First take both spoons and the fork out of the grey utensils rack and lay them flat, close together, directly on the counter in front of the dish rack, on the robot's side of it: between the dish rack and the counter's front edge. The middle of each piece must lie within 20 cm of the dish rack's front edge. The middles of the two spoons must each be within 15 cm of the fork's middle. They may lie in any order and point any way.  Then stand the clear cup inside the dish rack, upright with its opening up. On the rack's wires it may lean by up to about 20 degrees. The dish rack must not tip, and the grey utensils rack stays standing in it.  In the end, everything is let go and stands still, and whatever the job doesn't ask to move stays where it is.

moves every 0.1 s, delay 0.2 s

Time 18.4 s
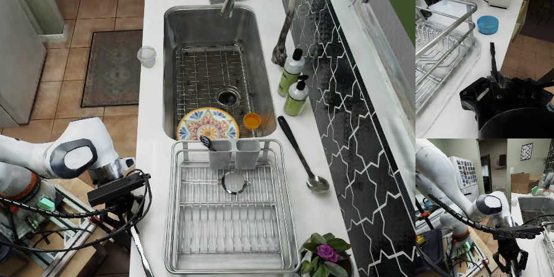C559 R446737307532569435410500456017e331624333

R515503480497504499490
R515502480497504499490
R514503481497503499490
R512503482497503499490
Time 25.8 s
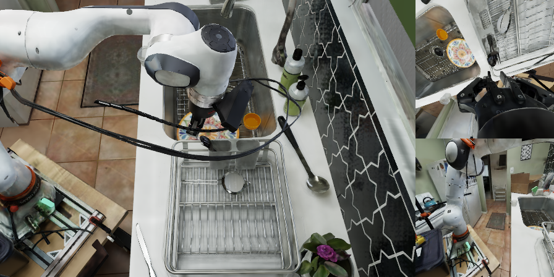C559 R491694368485599504465499406033e382633369

R504502502
R502500501
R500498501
R498497501
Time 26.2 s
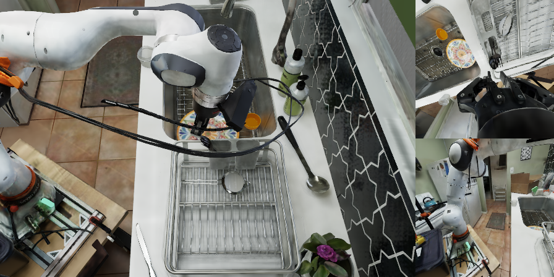C559 R493696368485599503467498406033e385635370

R498498501
R498499501
R498500500
R498500500
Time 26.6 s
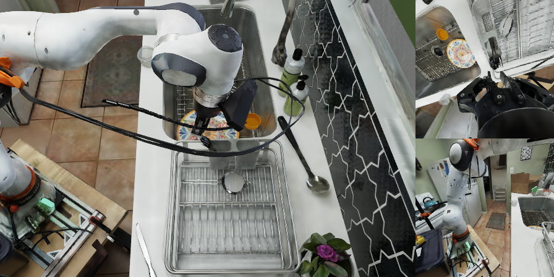C559 R493695368485599504467498406033e385635369

R498500500
R498500500
R498500500
R499501496501496499500
R501503492501492499500
R502504488500489499500
R505503485499489498500
R506502486499489497500
R508502487499489496500
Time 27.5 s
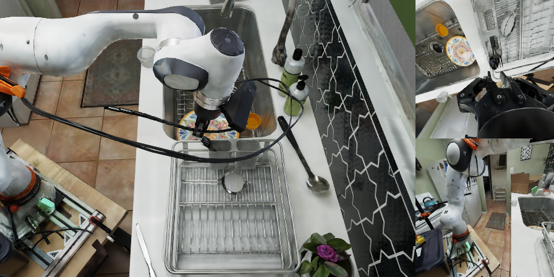C559 R493696367483598504473500404033e385634364

R509504488498489496500
R509507487498489496500
R508508490498492497500
R508509492499495498500
